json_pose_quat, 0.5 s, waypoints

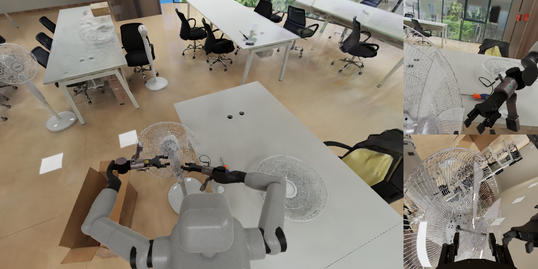R 514 93 147, 45 86 -24, -68 50 54, 48. L 510 201 237, 21 -94 -28, -95 -26 17, 50. Camera -107 5 1189, 65 -3 -76, -9 -100 -3
{"right": {"position": [0.514, 0.093, 0.147], "rotation": [0.411, -0.197, 0.762, 0.459], "gripper": 0.048}, "left": {"position": [0.510, 0.201, 0.237], "rotation": [0.416, 0.668, -0.443, 0.430], "gripper": 0.050}}

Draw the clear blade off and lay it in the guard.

{"right": {"position": [0.541, 0.161, 0.112], "rotation": [0.516, -0.168, 0.643, 0.540], "gripper": 0.025}, "left": {"position": [0.587, 0.279, 0.242], "rotation": [0.481, 0.683, -0.216, 0.505], "gripper": 0.025}}
